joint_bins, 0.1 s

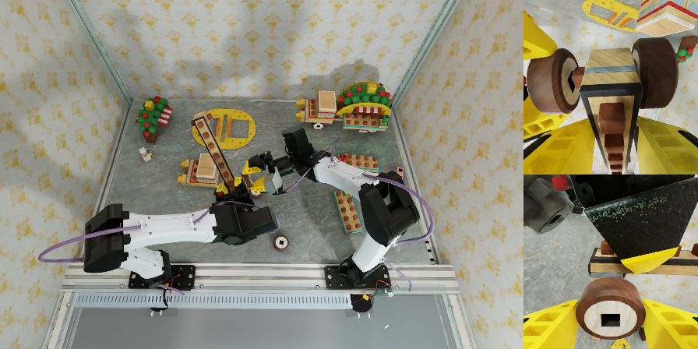R joints 32 98 62 -6 -67 -101, 251 33 192, -25 93 -26, 41 34 84, 51. L joints -72 83 57 -48 -74 92, 223 86 217, 95 17 -26, -24 93 -26, 31. Camera -165 3 954, 49 -1 -87, 0 -100 1

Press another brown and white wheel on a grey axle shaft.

128 128 128 128 128 128 25 128 129 130 126 128 128 0
